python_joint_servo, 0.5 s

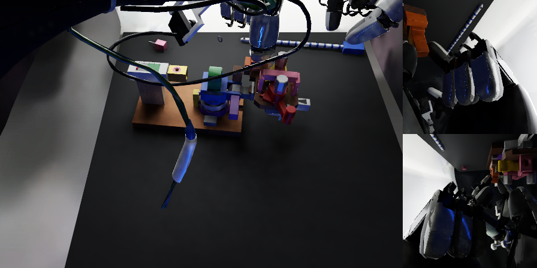R joints -14 -75 116 86 -49 -120, 527 -167 142, -45 80 -39, -89 -44 13, 22, tips 40 96 67, 43 48 72, 23 74 4, 38 72 -10, 49 71 -26. L joints 6 -100 97 42 34 14, 534 -57 103, -31 -49 -81, 94 -27 -20, 13, tips 35 -92 72, 34 -51 73, 17 -76 7, 31 -76 -4, 42 -80 -24. Camera 138 46 463, 56 0 -83, -4 -100 -3
right.servo_j([-0.251, -1.302, 2.017, 1.503, -0.863, -2.087])
right.gripper.move(0.022)
right.move_thumb(0.040, 0.096, 0.067)
right.move_index(0.043, 0.048, 0.072)
right.move_middle(0.023, 0.074, 0.004)
right.move_ring(0.038, 0.072, -0.010)
right.move_little(0.049, 0.071, -0.026)
left.servo_j([0.106, -1.741, 1.691, 0.725, 0.598, 0.242])
left.gripper.move(0.013)
left.move_thumb(0.035, -0.092, 0.072)
left.move_index(0.034, -0.051, 0.073)
left.move_middle(0.017, -0.076, 0.007)
left.move_ring(0.031, -0.076, -0.004)
left.move_little(0.042, -0.080, -0.024)

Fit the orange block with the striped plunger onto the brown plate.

right.gripper.move(0.026)
right.move_thumb(0.040, 0.095, 0.067)
right.move_index(0.043, 0.049, 0.071)
right.move_middle(0.023, 0.074, 0.005)
left.servo_j([0.106, -1.741, 1.691, 0.702, 0.588, 0.275])
left.gripper.move(0.000)
left.move_thumb(0.034, -0.092, 0.072)
